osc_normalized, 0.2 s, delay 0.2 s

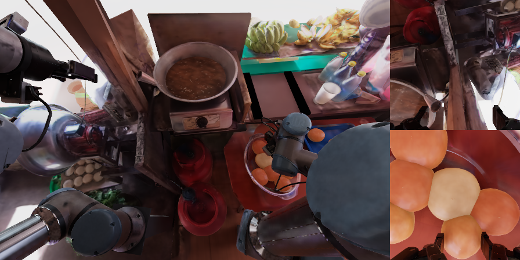R 395 -305 71, 11 -14 -98, 77 63 0, 54. L 374 371 513, 49 1 -87, -1 100 1, 87. Camera 73 2 843, 45 9 -89, 11 -99 -5

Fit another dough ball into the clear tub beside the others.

[-0.029, -0.209, 0.166, 0.007, 0.003, 0.212, -0.24, 0.000, 0.000, 0.000, 0.000, 0.000, 0.000, -1.00]
